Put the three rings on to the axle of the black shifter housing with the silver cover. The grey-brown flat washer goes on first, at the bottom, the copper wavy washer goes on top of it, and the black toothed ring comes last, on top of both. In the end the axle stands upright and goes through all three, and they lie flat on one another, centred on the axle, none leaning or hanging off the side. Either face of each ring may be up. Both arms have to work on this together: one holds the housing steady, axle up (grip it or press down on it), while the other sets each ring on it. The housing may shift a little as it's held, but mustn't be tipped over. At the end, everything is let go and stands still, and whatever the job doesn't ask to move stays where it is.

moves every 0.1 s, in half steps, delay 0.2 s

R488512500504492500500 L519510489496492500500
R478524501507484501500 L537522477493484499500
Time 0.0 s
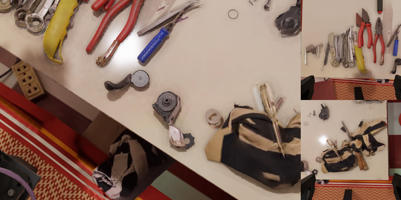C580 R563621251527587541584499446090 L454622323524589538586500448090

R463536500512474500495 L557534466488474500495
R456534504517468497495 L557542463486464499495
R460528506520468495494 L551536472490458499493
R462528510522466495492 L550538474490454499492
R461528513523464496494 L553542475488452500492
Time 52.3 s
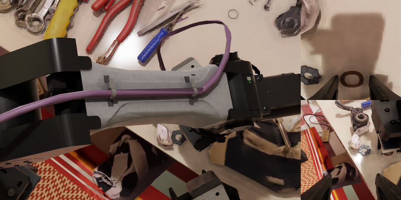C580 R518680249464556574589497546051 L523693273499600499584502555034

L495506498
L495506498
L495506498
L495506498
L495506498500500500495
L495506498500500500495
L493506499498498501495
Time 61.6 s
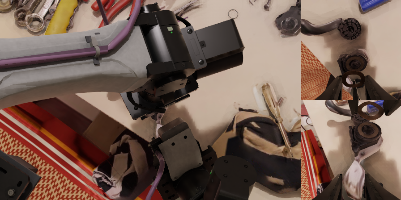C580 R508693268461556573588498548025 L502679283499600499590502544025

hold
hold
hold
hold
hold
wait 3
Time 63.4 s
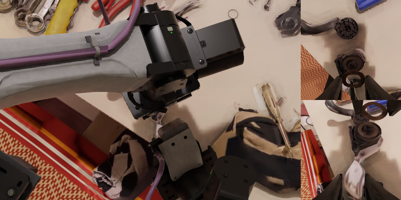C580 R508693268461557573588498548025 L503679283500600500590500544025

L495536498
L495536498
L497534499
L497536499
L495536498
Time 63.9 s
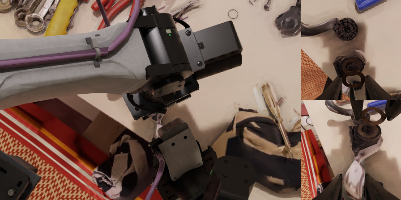C580 R508693268461557573588498548025 L503681283501600500590499544025

L494534497498500505500
L492532498497500506500
L492528498497500506500
L495528498498500505500
L494528497498500505500
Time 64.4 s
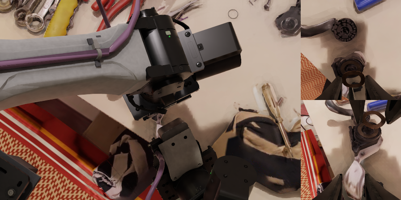C580 R508693268461557573588498548025 L503682283502600500590499544025

L494528497498500505500
L492528498497500506500
L493526499497500506500
L493526499498500505500
L494526497499500507500
L494526497499500507500
L493526499499500507500
L493526499499500507500
L493526499499500507500
L493524499499500507500
L493524499499500507500
L493524499499500507500
L493524499499500507500
L493524499499500507500
L493522499498500505500
L496516500
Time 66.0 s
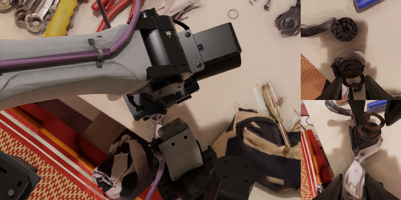C580 R508693268461557573588498548025 L503682283501600499590499544025

L497508502
L499504503
L498504501
L498504501
L498504501
L498504501
L498504501
L498504501
L498504501
L498504501
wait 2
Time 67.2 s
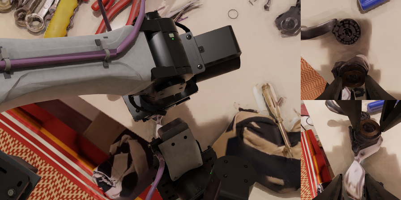C580 R508693268461557573588498548025 L502685283499600499590501544025

hold
hold
hold
L498502501
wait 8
L498500501500500500514
L498500501500500500514
L500500500500500500509
hold
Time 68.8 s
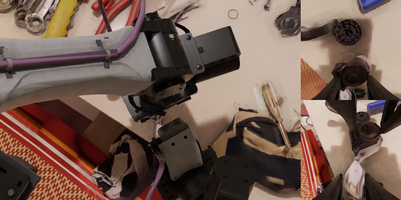C580 R508692268461557573588498548025 L502685282499600499590501544034

R500498500500500500519 L500472500500502500500
R500498500500500500519 L500444500500506500500
R506482490498500501518 L502436499500522500500
R511470478497500502507 L506432499501536497500
R518466451494500501505 L500446496501544497500
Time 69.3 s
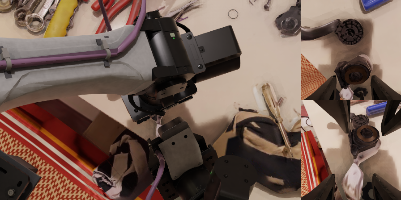C580 R508691269461555574587497548045 L502683282498600498591503542039

R524482425488502502500 L499456494501550497500
R512512420478500505500 L500462496501540497500
R507526409473496508500 L504464495503542496500
R504526401474494510500 L509464495502544495500
R503522416478496510500 L509466495502538495500
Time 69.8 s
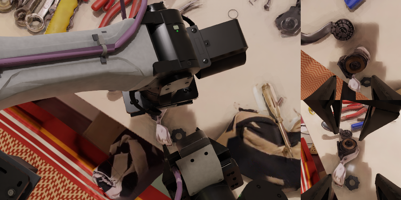C580 R515679264467549580589489544051 L502679283496600498598504520039

R494508423484490509500 L509466495503542494500
R485504424486488512500 L510466494503546494500
R490504432486490512500 L513468490501552493500
R479502443491488512500 L515468489501556493500
R466504459492484514500 L519470485501558493500
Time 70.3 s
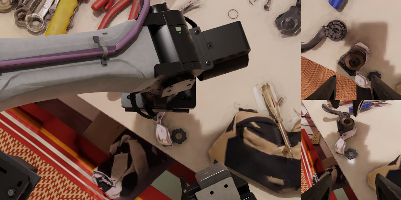C580 R523679252471555579591491540051 L502678282496600498600504495039

R467504473493488513500 L521474479501560493500
R470502483495492512500 L521478477501560493500
R477502488497496511500 L522482478502558495500
R481502490496496509500 L523484480502558495500
R481504490495498512500 L525486479502558495500
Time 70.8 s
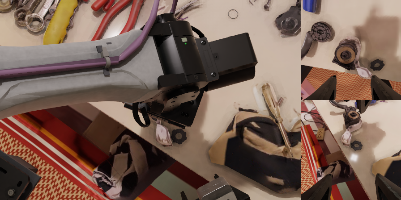C580 R522679248467556576589492545051 L504677279496600499592503461039

R482504489495498512500 L525490479500558496500
R483504491495498512500 L525492479500558496500
R483504491495498512500 L526494481500558496500
R483504491493500513500 L528492480500560496500
R483502491495500512500 L529492479500560496500
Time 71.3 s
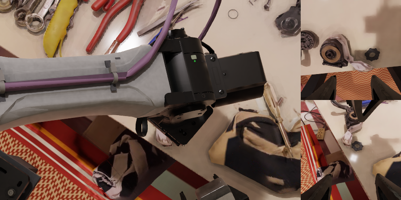C580 R522679247467556576589491546051 L506677275497600499574502432039

R483502491495500512500 L529492479500560496500
R483504491495500512500 L527494478500558496500
R483504491493500513500 L525498479500556496500
R483504491493500513500 L526504481499552494500
R483504491493500513500 L528508484501546493500
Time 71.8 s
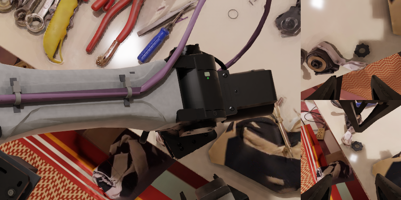C580 R522679248467556576588491546051 L509678272496600499546501411039

R483504491493500513500 L526514490501532493500
R483504491493500513500 L523518492501520493500
R486504492495500512500 L518518495501512493500
R487502493494500510500 L513518495499508494500
R487502493496500509500 L511516496500504496500
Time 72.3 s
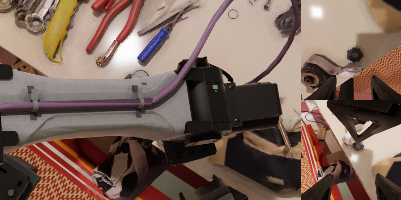C580 R521679247466556576589492546051 L511681270497600500525501403039

R487502493496500509500 L513516495500504496500
R489502492496500509500 L511518496
R489502492496500509500 L510514494
R489502492496500509500 L510508494
R488502495496500509500 L511502496
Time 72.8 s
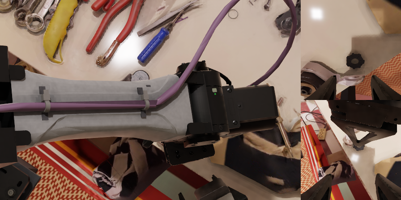C580 R521679247466556576589492546051 L512685270497600500523501403039

R490502494496500509500 L510500494
R490502494498500508500 L509500495
R490502494497500506500 L508500493
R490502494497500506500 L506500494
R490502494497500506500 L506500494
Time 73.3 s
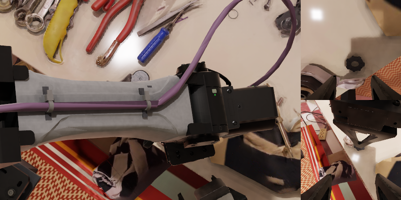C580 R521679247466556575589493546051 L512686270498600500523501403039

R490504494496500509500 L506500494
R490504494496500509500 L509498495
R490504494496500509500 L509498495
R490502494497500506500 L507498496
R490502494497500506500 L507498496
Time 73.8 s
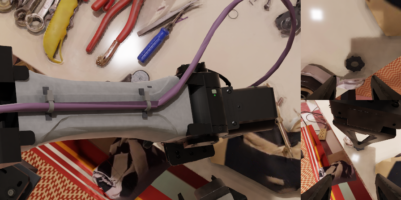C580 R521679247466556575589493546051 L512686270498600500523501403039

R490502494497500506500 L507498496
R490504494496500509500 L507498496
R490504494496500509500 L507498496
R490504494496500509500 L505506497
R490502494497500506500 L503514498
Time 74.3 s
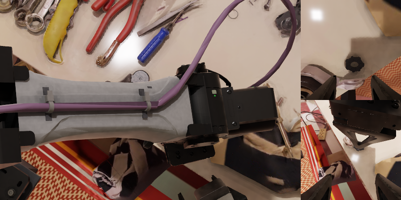C580 R521679247466556576589493546051 L512686270498600500523501403039

R490502494497500506500 L500520500
R490502494497500506500 L498524501
R491502496497500506500 L500522500
R491502496497500506500 L503520501
R493502495497500506500 L503518501
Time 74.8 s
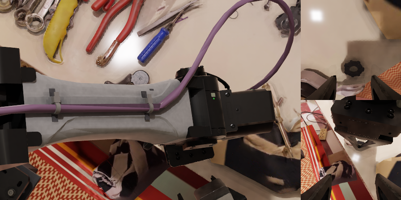C580 R521679247465556575589493546051 L512689269498600500522501403039

R493502495497500506500 L503518501
R493502495497500506500 L500518500
R491502496498500505500 L500520500
R493502495 L498514501
R491502496 L500508500
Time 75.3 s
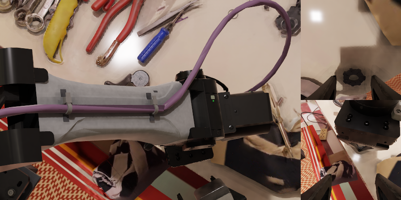C580 R521679247465556575589494546051 L512692269499600500522501402039

R491502496
R493502495
R493502495497500506500
R491502496497498506500
R491502496497500506500
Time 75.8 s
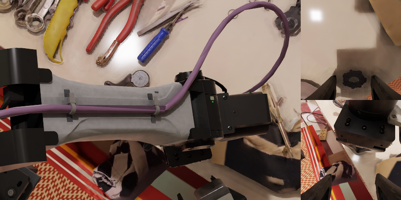C580 R521679247465556575589494546051 L512693269498600500522501402039

R493502495
R494502497
R494502497
R494502497
R494502497
R494502497
R494502497 L501504502
R494502497 L501506502
R494502497 L500506500499498498495
R495502496 L500506500499500498495
R495502496 L500506500500500500493
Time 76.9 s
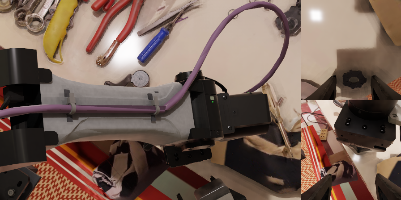C580 R520679247465556575589495546051 L512693269498600500522501402038

R494502497 L500506500500500500495
R494502497 L498506501
R494502497 L498506501
R494502497 L497506499
R494502497 L497506499
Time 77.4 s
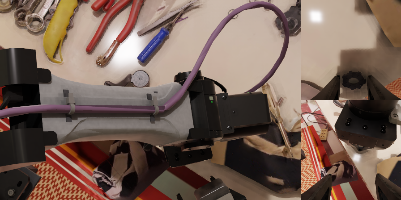C580 R520679247465556575589495545051 L512693269499600500522500402030

R494502497 L497506499501500502495
R494502497 L498506501501500502495
R494502497 L497506502499500503492
R494502497 L497506502499498503492
R494502497 L496506500499498503492
R494502497 L495506498499500503495
R495502496 L496506500499500503495
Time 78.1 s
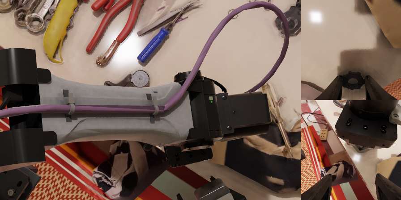C580 R520679247465556575589495545051 L513693269499600500522500402026

R495502496 L496506500499500503506
R494502497 L496506500
R494502497 L495506498
R494502497 L495506498
R494502497 L495506498
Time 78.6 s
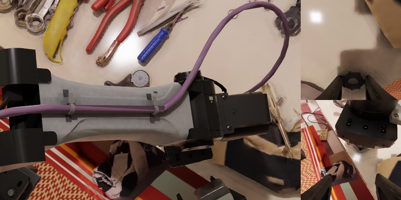C580 R520679247465556575589495546051 L513693269499600500522500402026

R494502497 L496506500
R494502497 L496506500
R494502497 L496506500
R494502497 L495506498
R494502497 L496506500
R494502497 L495506498
R494502497 L495506498
R494502497 L495506498
R495502496 L496506500
R495502496 L496506500
R494502497 L504498500
R494502497 L513490502
R494502497 L518478504499496503500
R494502497 L524466505500494500500
R494502497 L516446505500484500500
R494502497 L506428503500474500500
R494502497 L495426507499460503500
R494502497 L490426510501452502500
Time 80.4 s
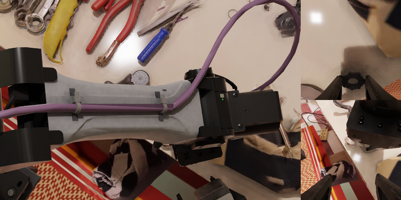C580 R520679247465556575589495546051 L516691270500600500525500403026

R494502497 L486428517500444500500
R495502496 L487430521501440497500
R494502497 L488434523502438495500
R494502497 L488436523502438495500
R494502497 L488438520502438495500
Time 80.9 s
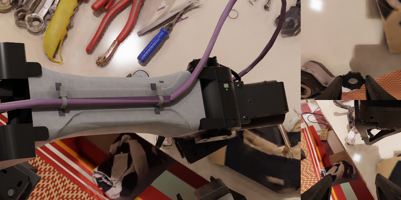C580 R520679247465556575589495546051 L514685271496600500549502413026

R494502497 L487440521502436495500
R494502497 L487442521502436495500
R494502497 L487444521502436495500
R495502496 L486446519500438496500
R494502497 L483450519500438496500
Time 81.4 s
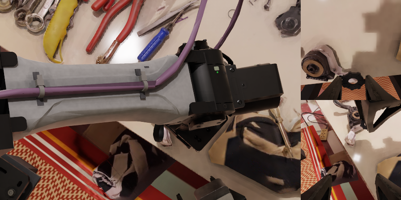C580 R520679247465556575589495546051 L512681274497600500576502435026

R494502497 L483452519500438496500
R494502497 L481454520502438495500
R494502497 L477458517501436497500
R494502497 L473462517502436499500
R494502497 L472466516500436500500
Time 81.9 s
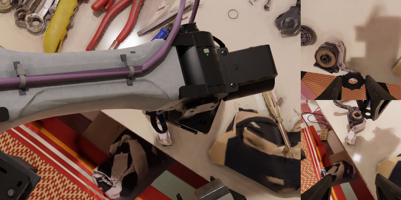C580 R520679247465556575589495546051 L510678278498600499594501465026

R495502496 L470468517500438500500
R494502497 L470468517500438500500
R494502497 L470468517502438499500
R482502521 L472470516501438497500
R470502544499498503500 L472470516501436497500
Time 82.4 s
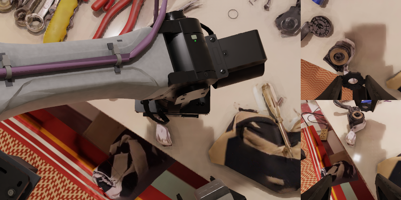C580 R520679247465556575589495546051 L507677281498600499600502500026

R462506567 L477474515501444497500
R475510578495510503500 L482476512501450497500
R492510580495518503500 L485478511503460496500
R500514587497522499500 L489486509503468496500
R500514587503520496500 L490492508502474495500
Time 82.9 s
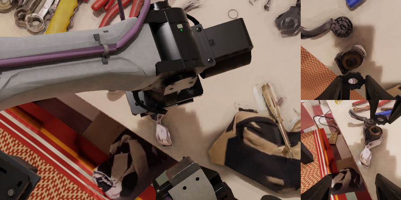C580 R510679255455555570583498556051 L503678282497600498595504531026

R505508571506518494500 L493490508502482495500
R517510555512518493500 L498492508502486495500
R522512543516516491500 L501492506502490495500
R517526530511512491500 L500490504502492495500
R511532519508508493500 L497486504501494497500
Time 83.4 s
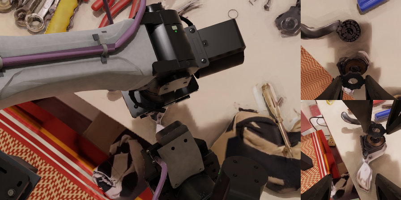C580 R507684265456558569586503552051 L502681283497600498591503541026

R510518517511506491500 L497482504
R511512519512506493500 L496480505
R511508515511506491500 L496480505
R510514510510506492500 L496480505
R508510507508506493500 L496480505
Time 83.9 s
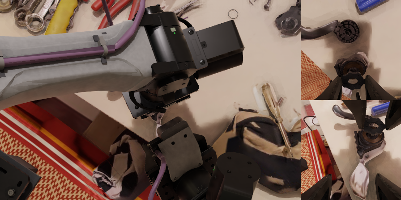C580 R507690267458558570586503550051 L502682283498600499591502541026

R507512505506504494495 L496480505
R507510505506504494495 L497482502
R508512502506504494495 L497482502
R507508501506504494500 L500484500
R508504502506504494500 L500486500
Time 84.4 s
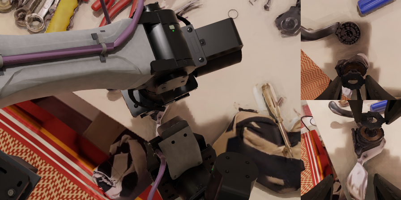C580 R507692268458557571587501550046 L502681283498600499590503543026

R506500503506504494500 L500486500
R507502501503504494500 L500486500
R506502499502504495500 L500486500
R506504499500504496500 L500486500
R506504499502504495500 L503488501
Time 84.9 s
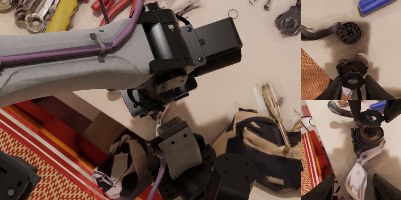C580 R508692269459556572587500550045 L501681283498600499590503543026

R506504499502504495500 L503492501
R506504499500504496500 L503496501
R506504499502504495500
R506504499502504495500
R506504499500504496500
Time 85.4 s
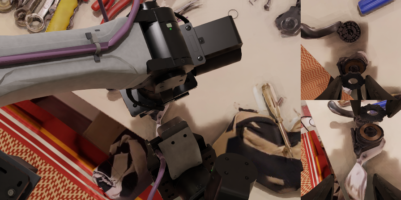C580 R508692269459556572587500550045 L501680283498600499590502543026

R506504499502504495500
R506504499500504496495
R506504499500504496495
R506504499502504495492
R506504499500504496492
R506504499500504496494
R506502499502504495500
R506504499500504496500
